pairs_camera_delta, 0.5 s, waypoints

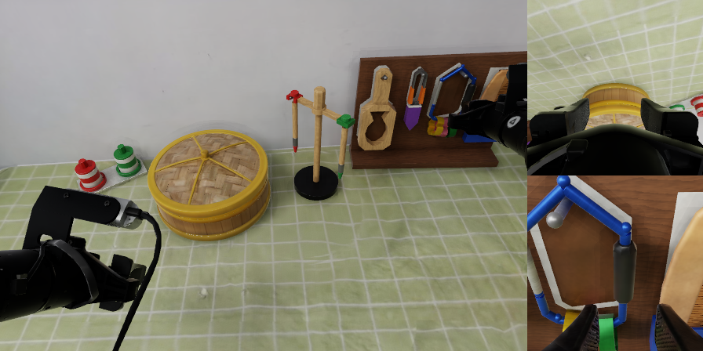R 363 -114 636, 6 -40 92, 100 -3 -7, 30. L -181 112 455, 23 15 96, -96 -15 25, 59. Camera 539, -7 -71 -70

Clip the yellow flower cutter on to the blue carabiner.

R: position x=+8 y=+54 z=-64 rotation rx=-2.4 ry=+1.5 rz=+1.8 grip=+1 | L: position x=+0 y=+0 z=+0 rotation rx=+0.1 ry=+0.0 rz=+0.0 grip=+1
